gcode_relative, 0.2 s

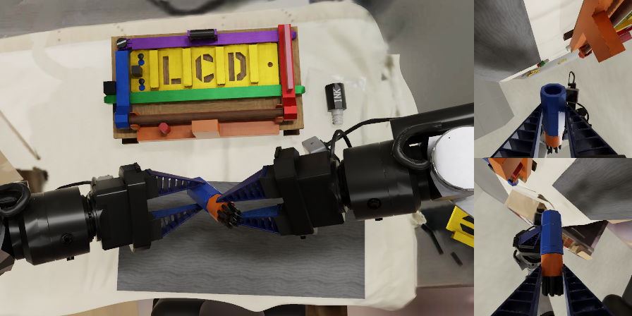R 292 -2 181, -12 90 -42, -78 -34 -53, 30. L 310 41 132, 22 -89 -39, 91 5 41, 32. Camera 304 1 749, 10 -3 -100, 0 -100 3

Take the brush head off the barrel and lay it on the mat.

T1 G91 G1 X-1.1 Y0.3 Z-0.6 A2.5 B3.7 C-7.0 S0.0
T2 G91 G1 X0.0 Y0.0 Z0.0 A0.0 B0.0 C0.0 S0.0
